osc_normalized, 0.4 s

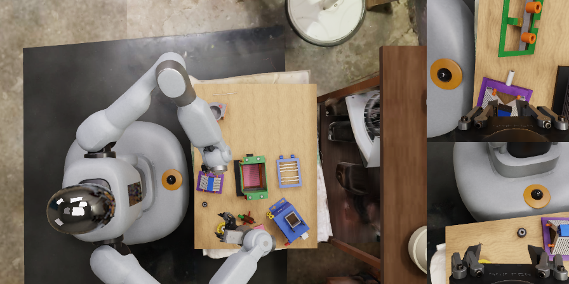R 367 -182 165, -43 12 -90, 25 97 0, 70. L 370 23 112, -6 -23 -97, 100 1 -7, 28. Camera 343 132 1992, 2 1 -100, 99 -12 2

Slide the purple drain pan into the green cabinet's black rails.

[0.000, 0.000, 0.000, 0.000, 0.000, 0.000, -0.37, 0.000, 0.006, -0.112, 0.203, -0.087, -0.270, 0.47]
